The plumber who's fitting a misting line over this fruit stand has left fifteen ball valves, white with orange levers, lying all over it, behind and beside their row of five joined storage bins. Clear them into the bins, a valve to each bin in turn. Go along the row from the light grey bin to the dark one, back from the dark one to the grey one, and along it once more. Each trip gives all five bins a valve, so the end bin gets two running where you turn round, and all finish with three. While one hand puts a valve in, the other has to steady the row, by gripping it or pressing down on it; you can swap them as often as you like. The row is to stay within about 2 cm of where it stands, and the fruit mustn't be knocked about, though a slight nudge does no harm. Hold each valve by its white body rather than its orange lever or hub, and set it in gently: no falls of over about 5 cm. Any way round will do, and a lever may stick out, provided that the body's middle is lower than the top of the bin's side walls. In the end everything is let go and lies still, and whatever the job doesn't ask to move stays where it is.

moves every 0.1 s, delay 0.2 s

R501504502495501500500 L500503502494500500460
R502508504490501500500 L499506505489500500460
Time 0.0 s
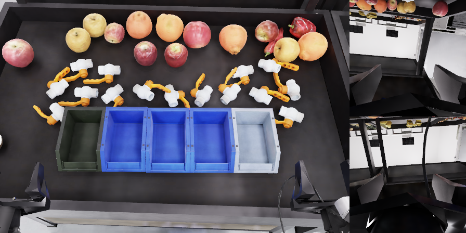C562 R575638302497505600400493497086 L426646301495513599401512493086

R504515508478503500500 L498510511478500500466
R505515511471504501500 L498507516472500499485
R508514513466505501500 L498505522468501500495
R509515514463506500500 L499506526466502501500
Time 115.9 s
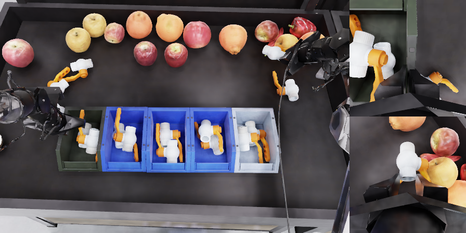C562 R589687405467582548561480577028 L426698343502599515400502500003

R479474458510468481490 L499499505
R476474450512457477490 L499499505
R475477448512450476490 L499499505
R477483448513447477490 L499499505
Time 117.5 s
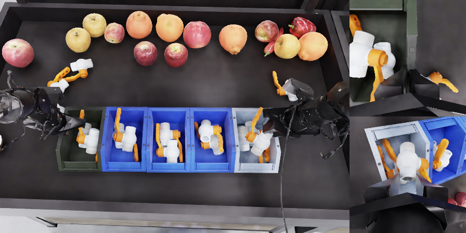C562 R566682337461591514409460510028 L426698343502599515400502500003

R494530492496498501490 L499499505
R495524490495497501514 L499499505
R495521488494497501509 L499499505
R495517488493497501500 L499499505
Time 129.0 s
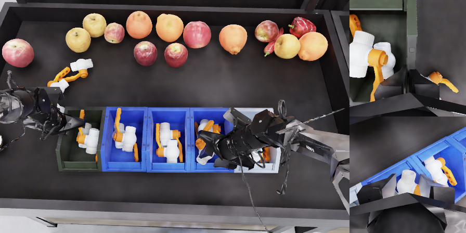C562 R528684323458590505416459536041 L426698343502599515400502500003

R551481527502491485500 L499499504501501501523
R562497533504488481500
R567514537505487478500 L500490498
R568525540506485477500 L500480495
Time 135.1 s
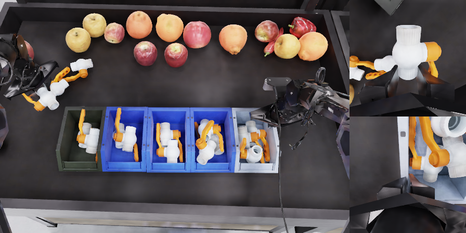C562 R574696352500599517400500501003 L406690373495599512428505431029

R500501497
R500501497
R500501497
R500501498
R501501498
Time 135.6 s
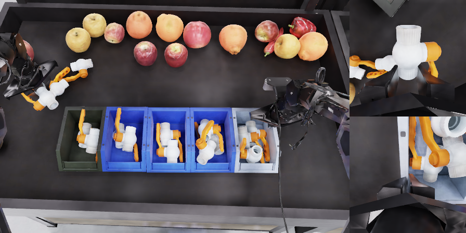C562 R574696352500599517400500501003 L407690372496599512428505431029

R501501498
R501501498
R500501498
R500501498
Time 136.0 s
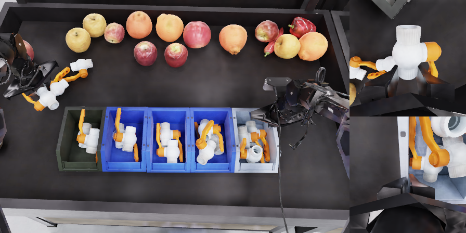C562 R574696352500599517400500501003 L407690372497599512428506431029

R500501498
R500501498
R500501498
R501501498
R501501498
R501501498
R500501498
R500501498
R500501498
R500501498
R501501498
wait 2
L508496498500501501490
L517492495500502502490
L539482492502505503490
L557474490503508505490
L571473489505511507490
L577476489506513508490
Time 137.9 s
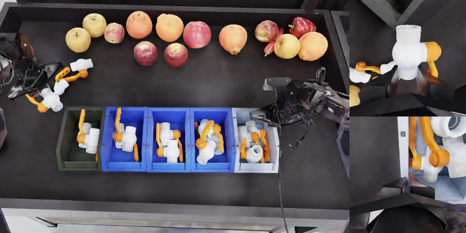C562 R574696352500599517400500501003 L417685368495599511424504435029

L580486488507514509490
L580494488507515510490
L580504488507515511490
L580511488506516512490
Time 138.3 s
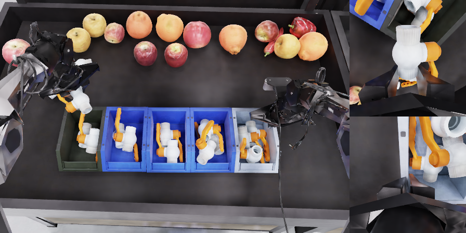C562 R574696352500599517400500501003 L443677363489598518415500448029

L579512488506515512490
L578513488506514513490
L577514488505512512490
L577513489505510511490
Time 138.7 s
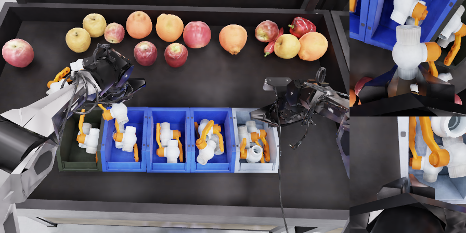C562 R574696352500599517400500501003 L471680357483595527407493464029

L567517489504506509490
L558522491504503507490
L533529496503501506490
L513533501502501505490
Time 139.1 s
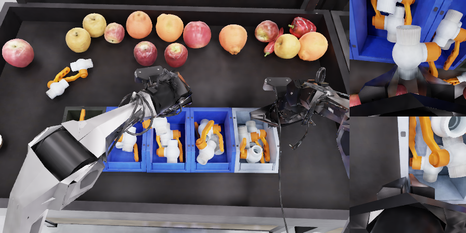C562 R574696352500599517400500501003 L497685352480593532404488473029

L500528505502501504490
L497521508503501503490
L496515506502501503514
L494513503501500504509
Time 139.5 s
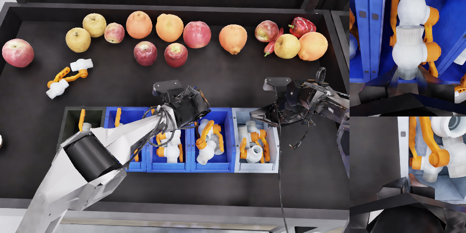C562 R574696352500599517400500501003 L501694350479592532404487474029

L493511502501500504500
L493509502501500504500
L494498499501500505500
L495488496501500505500
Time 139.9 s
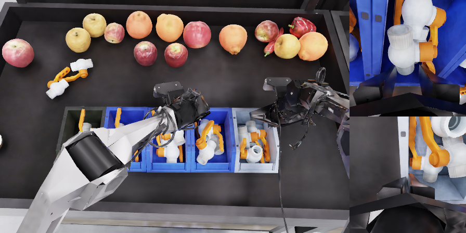C562 R574696352500599517400500501003 L502695351480593532404488473037

L482477498500500505500
L470468501500500506500
L449469511498505507508
L432476520496510507508
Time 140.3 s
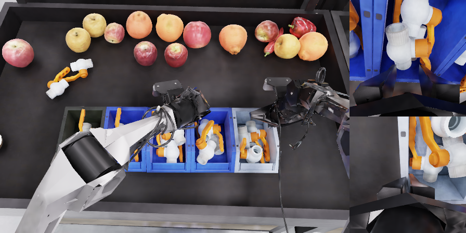C562 R574696352500599517400500501003 L500689350479592532404488473037

L421490526494516508500
L420500528494520507500
L423509529494524507500
L424513528493526507500
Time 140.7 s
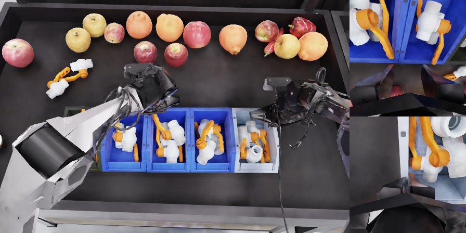C562 R574696352500599517400500501003 L476682356479594528403482486045

L425515529493528507500
L425515530493529507500
L425514530494529507500
L426515530494529506500
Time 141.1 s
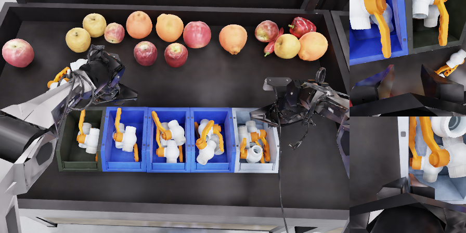C562 R574696352500599517400500501003 L450684364482595525404478515045

L426516531494527506500
L425515531494526505500
L427513530496523505500
L429512527496520504500
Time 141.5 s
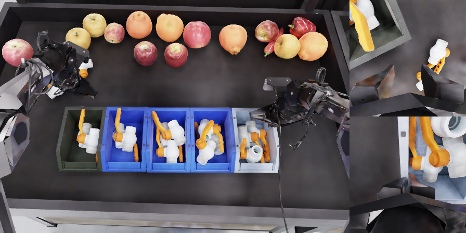C562 R574696352500599517400500501003 L424688373485596522413477544045

L446510521497514503500
L461507517498509502500
L481505511499505501500
L494503507
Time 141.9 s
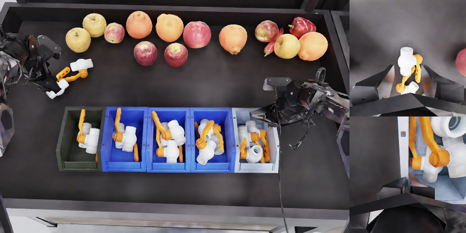C562 R574696352500599517400500501003 L403690379487597520423477559045

L500503505
L501502505
L501502505
L501502505
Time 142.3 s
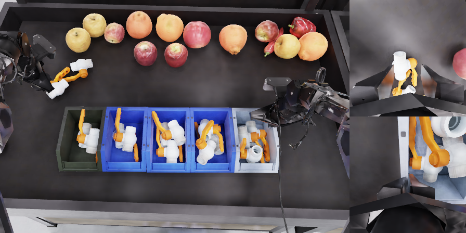C562 R574696352500599517400500501003 L401691380487597519424478561045

L501502505
L501501504
L501500503
L501499503
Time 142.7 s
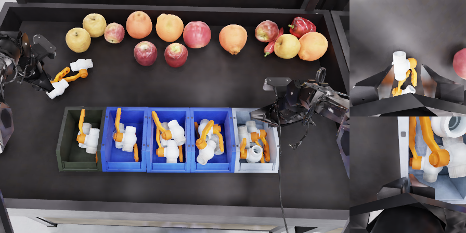C562 R574696352500599517400500501003 L401692381487597519424478561045

L501499503
L501499502
hold
hold
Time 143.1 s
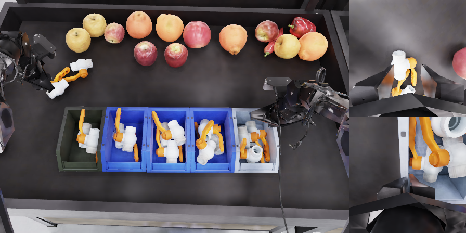C562 R574696352500599517400500501003 L401691381487597520424477561045

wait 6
L503510500497500498500
L504519499493500497500
L504535497489499497500
L504547493487499497500
L501544493489500498500
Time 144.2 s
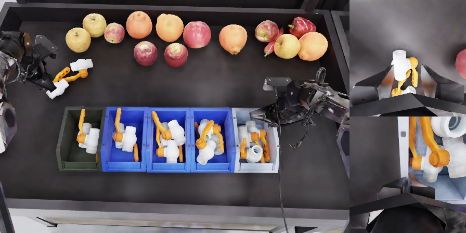C562 R574696352500599517400500501003 L402696382489598516424481562045

L499537495492500498500
L498524498496500499500
L497515500
L496507499499500500469
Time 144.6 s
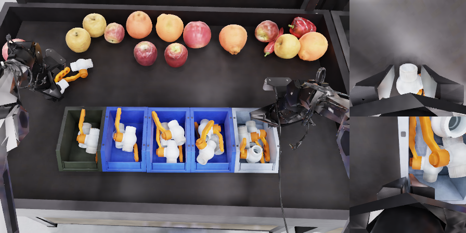C562 R574696352500599517400500501003 L403710381491599507423488563045

L496501499499500500469
L496499499499500500483
L496499499499499500487
L495485498500499500487
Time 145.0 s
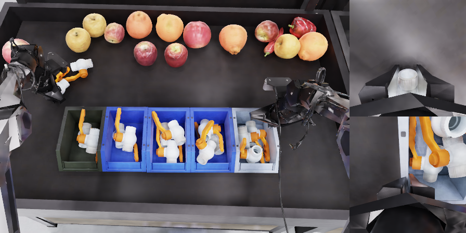C562 R574696352500599517400500501003 L403712381491599507424488563028

L494470497501499501487
L497451495502499501490
L501436493503500501490
L502441492505500501490
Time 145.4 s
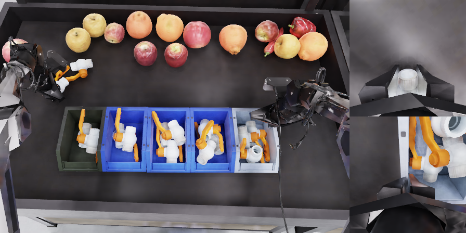C562 R574696352500599517400500501003 L403708382491599509424487563028

L504452492505500502490
L503473494503500501490
L501487498
L499494499
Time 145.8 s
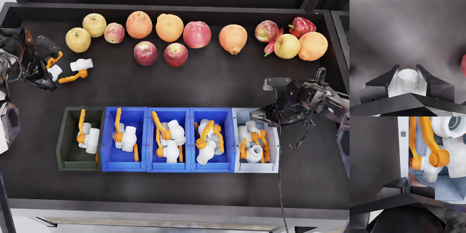C562 R574696352500599517400500501003 L404692380490599514424483563028

L498495499
L498495500
L498494500
L498494500
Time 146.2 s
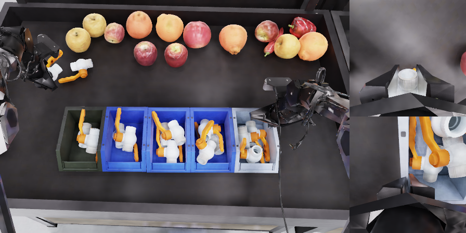C562 R574696352500599517400500501003 L404691380490599514424483563028

L498494500
L498494500
L498494500
L498494500
L498494500
L498495500
L498495500
L498495500
L499496500
L499496500
L498497500
L498497500
L499497500
L499497500
L498497500
L498497500
L499497500
L499497500
L505492493500500502490
L511487486
L526479472500500504490
L539473461499500505490
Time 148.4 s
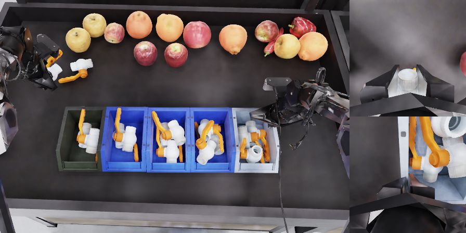C562 R574696352500599517400500501003 L405690378489599513424483562028

L550476452499499507490
L555481447499499509490
L556494443499498510490
L556504440498498511490
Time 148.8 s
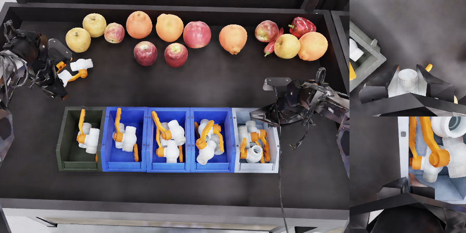C562 R574696352500599517400500501003 L421680363483598513425479563028

L554513440497497512490
L552518439497497512490
L549521439498497513490
L547522438497497513490
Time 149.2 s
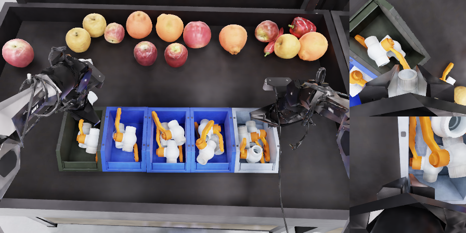C562 R574696352500599517400500501003 L442680343473595512427471561028

L541527445498498511490
L534532450497498510490
L514536467497498509490
L499541482497499508490
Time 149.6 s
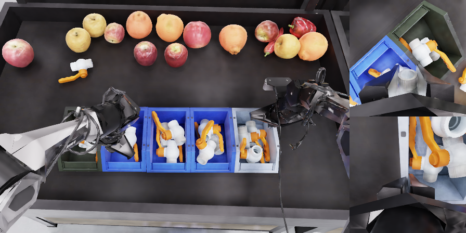C562 R574696352500599517400500501003 L461685325467593514428466560028

L489538491496499508490
L485532493496500509490
L484524493495500509514
L484518491495500508512
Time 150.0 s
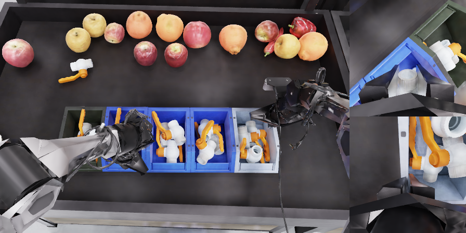C562 R574696352500599517400500501003 L465694322467593515427465559028

L484514491495500508508
L484513491495499509500
L487501490495499509500
L491490489495499509500
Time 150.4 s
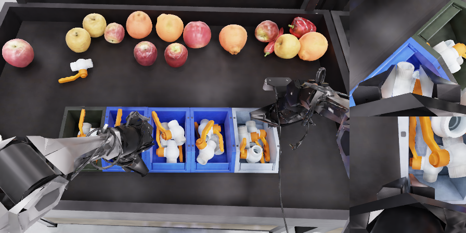C562 R574696352500599517400500501003 L465696322468594515427466559039

L486472502496498509500
L480458515496497508500
L467459537501493505540
L457466553506489502540
